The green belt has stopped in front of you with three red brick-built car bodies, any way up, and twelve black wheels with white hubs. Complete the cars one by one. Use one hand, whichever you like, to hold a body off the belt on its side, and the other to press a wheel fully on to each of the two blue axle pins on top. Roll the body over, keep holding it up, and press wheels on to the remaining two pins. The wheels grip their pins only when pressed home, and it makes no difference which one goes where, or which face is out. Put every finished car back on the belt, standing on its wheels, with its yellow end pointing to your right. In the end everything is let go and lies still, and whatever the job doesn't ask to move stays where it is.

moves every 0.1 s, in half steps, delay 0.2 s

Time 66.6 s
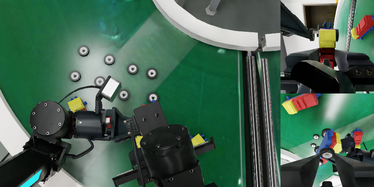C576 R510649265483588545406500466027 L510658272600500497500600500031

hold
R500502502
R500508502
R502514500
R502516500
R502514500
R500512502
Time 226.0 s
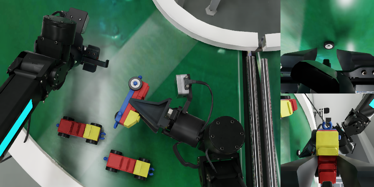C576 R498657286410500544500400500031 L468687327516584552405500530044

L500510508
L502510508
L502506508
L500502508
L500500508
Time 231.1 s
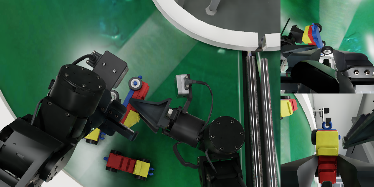C576 R498657286410500544500400500031 L491648286531583546417501555027

L507498476498504500490
L507496478
L506496478500504500490
L508502482
L508506488
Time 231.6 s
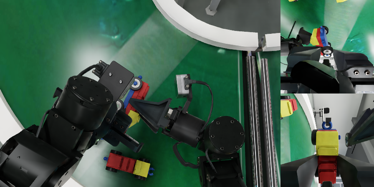C576 R498657286410500544500400500031 L493647281532583545418501557027

L507506494
L505500495
L503498495
L501498496
L501498496
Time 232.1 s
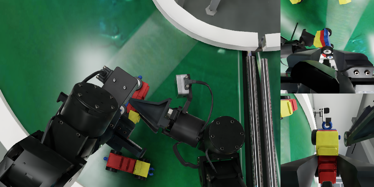C576 R498657286410500544500400500031 L494648280532583545418501558027

L501498496
L501498496
L501498496
L501498496
hold
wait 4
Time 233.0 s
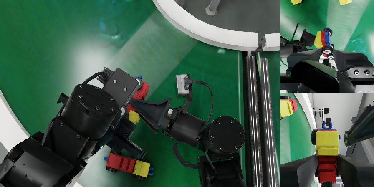C576 R498657286410500544500400500031 L494648279533583545419501558027

L498504498
L495510497
L498514498
L498514500
L500512502
L500512502
L498516500
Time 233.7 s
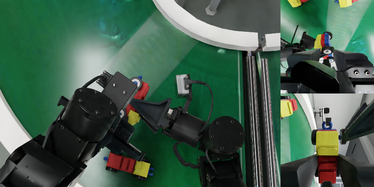C576 R498657286410500544500400501031 L494651279533583545419501558027

L498518498
L500510500
L500506500
L500504500
L498504500
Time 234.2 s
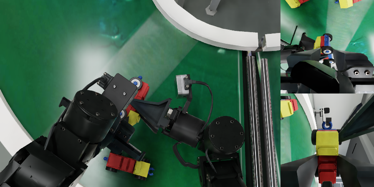C576 R498658286410501544500400501031 L494653279533583545419501558027

L498504498
L500504500
L498504500
L498504498
L500504500
L500504500
L498504498
L498504500
L498504500
L498502500498502500514
L498498500498502500510
L500486500498502500507
L502478498
L494468501500500500500
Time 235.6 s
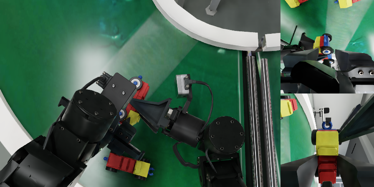C576 R498657286410500544500400500031 L494653279533583545418501558037

L488464503
R500502502501502496490 L462472512505492497500
R501502506502504491490 L439484521513486493500
R502500508504504491490 L444494523511486494500
R503500512509508484490 L447504522513488493500
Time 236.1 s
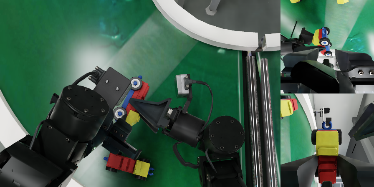C576 R498658286410501544499400500031 L490646280533581548417501556037

R501502516513512477490 L443514519515486493500
R501502514512510479490 L454510514511490495500
R503506512512510473490 L462508514511490495500
R506510509515510464490 L459512511513490495500
R508510507515508458490 L464512506509492496500
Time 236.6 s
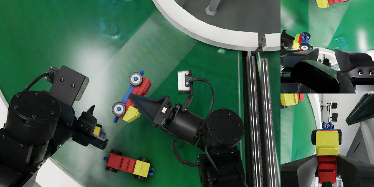C576 R499658289414510550485401494031 L476648284530575559411500545037

R511512502517504455490 L475504507507494496500
R513518493513502454490 L487498507506498499500
R512518489513500454490 L495498503
R511518485513496454490
R513516483510492453490
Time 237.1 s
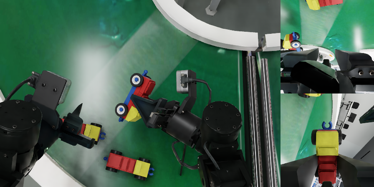C576 R501660289422531555455412486031 L470651285528571564408500540037

R515518482508490453490
R514520481508488453490
R512522481507484456490
R513520483505482456490
R511520483505480456490
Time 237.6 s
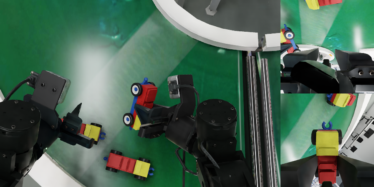C576 R504664285433552553429434476031 L470650285528571565408500540037

R511522483503478458490
R509524486501476459490
R510528488499474459490
R508532488497474460490
R508532488496472462490
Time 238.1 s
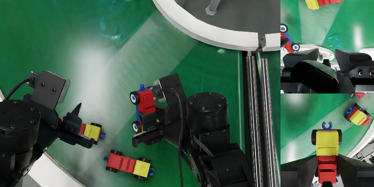C576 R506666283445570545417460462031 L470650285528571565408500540037

R506532490496470462490
R506532490496470462490
R507530486494468464490
R509528484492466465490
R510526481491466467490
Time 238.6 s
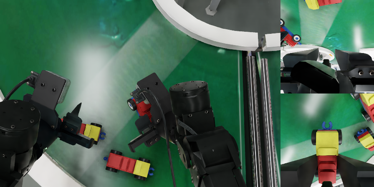C576 R507672282459584534419483444031 L470650285528571565408500540037

R509526477489466468490
R511522475489464470490
R511520473489464470490
R512520471487464470490
R512520471485464470490
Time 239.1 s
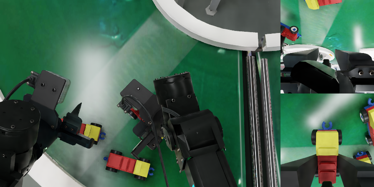C576 R509675280473594522434499424031 L470650285528571565408500540037

R516518468484462473490
R517518466484462473490
R515520466482464475490
R514522468483464477490
R514526470484470483490
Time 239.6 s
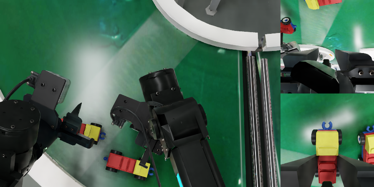C576 R511677275489599509459504409031 L470650285528571565408500540037

R512528473486476485490
R508520482490486490490
R505522485490492494490
R503520487493496497490
R504522489494498499490
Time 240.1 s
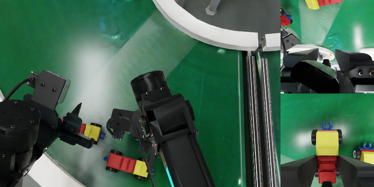C576 R513681272499600502476502403031 L470650285528571565408500540037

R502522491
R503514493
R502514491
R502514491
R502512491
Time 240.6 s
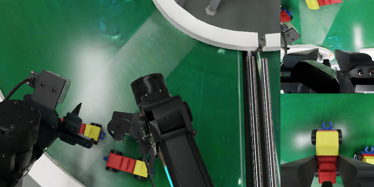C576 R513685272499600501478501403031 L470650285528571565408500540037

R502508491
R502506489496500499520
R502504491496500499520
R502502491496500499515
R502500491
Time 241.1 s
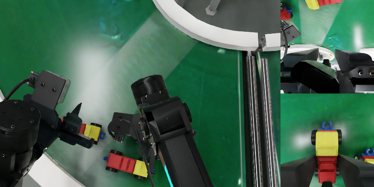C576 R513687272499600501478501403042 L470650285528571565408500540037

R502502489
R504502489
R504504489
R504504489
R502502489
R502502491
R504502489
R504504489
R504504489
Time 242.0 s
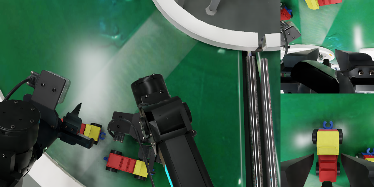C576 R513686272499600502478501403050 L470650285528571565408500540037

R502502489
R504504489
R504504489
R504504489
R502504489
R502504489
R502502491
R502502491
R503502493
R503502493
R503502493
R502504491
R502504491
R503504493
R501502494
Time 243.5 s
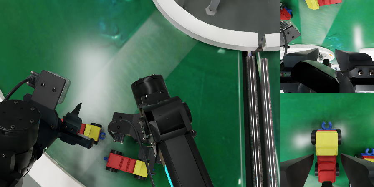C576 R513687271499600501478501403050 L470650285528571565408500540037

R501502494
R501502494
R501482496
R501462496
R503446493
R503444487
R504458483493500497500
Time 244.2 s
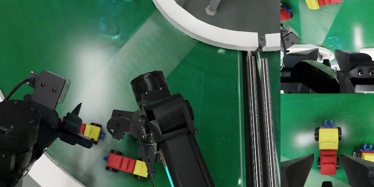C576 R513681272499600502478502403050 L470650285528571565408500540037

R504472483493500497500
R503492485493500497500
R502502489
R500508492
R501508494
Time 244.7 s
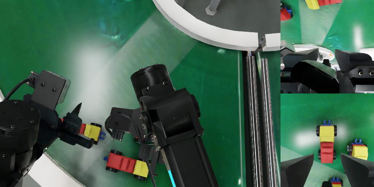C576 R513671271499600501478501403050 L470650285528571565408500540037

R501508496
R499506496
R499506496
R501506496
R501506496
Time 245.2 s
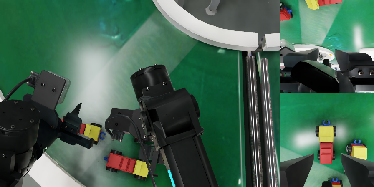C576 R513672271499600501478501403050 L470650285528571565408500540037

R501506496
R501506496
R501506494
R501506494
R501506496
R501504496
R501506496
R501506496
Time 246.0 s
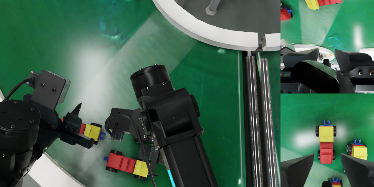C576 R513672271499600501478501403050 L470650285528571565408500540037

R501504496
R501506496
R501506494
R501506494
R501506496
R502502498
R500504498
R501504496
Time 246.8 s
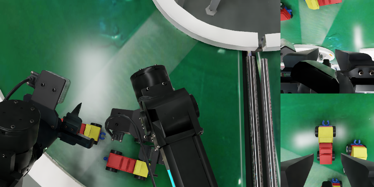C576 R514672271499600500478500403050 L470650285528571565408500540037

R501508494
R501508494
R501506496
R501504496
R501504496
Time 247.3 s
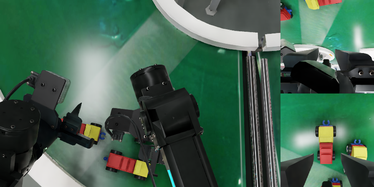C576 R513672271499600500478500403050 L470650285528571565408500540037

R501506496
R501504496
R501504496
R501504496
R500502498
hold
